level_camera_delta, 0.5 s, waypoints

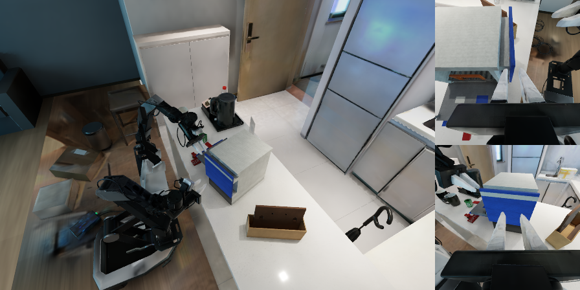R -73 786 541, 60 9 79, 80 -1 -61, 30. L -79 786 750, 57 49 -66, -76 1 -65, 26. Camera 1055, 0 70 71, 100 0 0

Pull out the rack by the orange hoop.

R500500500500500500501 L515540551493502502511
